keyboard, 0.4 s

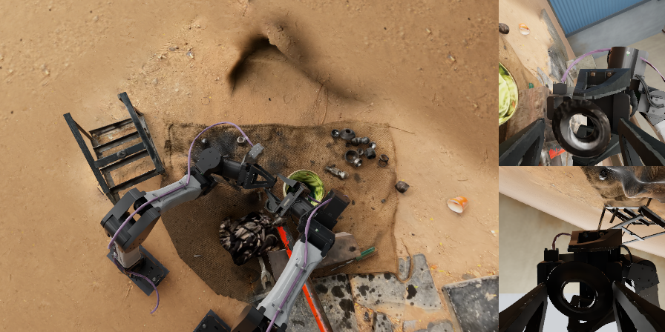R 72 813 160, -65 32 69, -59 37 -72, 53. L 61 816 170, 95 -5 -31, -16 -93 -33, 63. Camera 1100, 0 97 26, 100 0 0

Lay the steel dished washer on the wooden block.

R> d14 s13 l1 x5 L> a12 f1 w7
